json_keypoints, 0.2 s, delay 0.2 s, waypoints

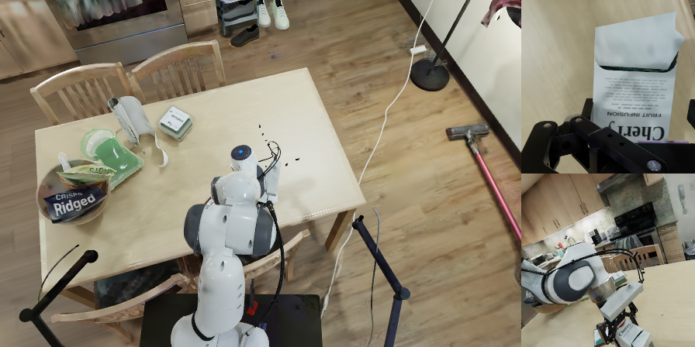R 558 -102 76, -4 -15 -99, -99 17 2, 88. Camera -100 -114 1575, 45 0 -89, -1 -100 -1
{"arm": {"points": [562.7, -83.4, 194.1, 610.9, -110.8, 74.7, 504.2, -92.9, 76.5]}}

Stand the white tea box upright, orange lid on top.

{"arm": {"points": [581.5, -27.3, 174.5, 623.0, -97.5, 71.1, 516.5, -78.5, 72.1]}}
